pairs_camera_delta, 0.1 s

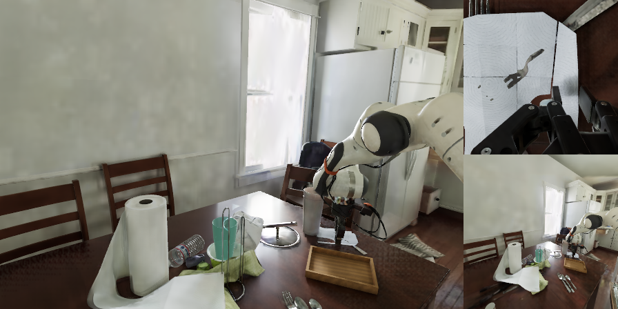R 438 352 1119, -2 98 22, -28 20 -94, 23. Camera 605, 2 -98 -22

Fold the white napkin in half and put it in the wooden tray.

position x=+0 y=+0 z=+0 grip=-2
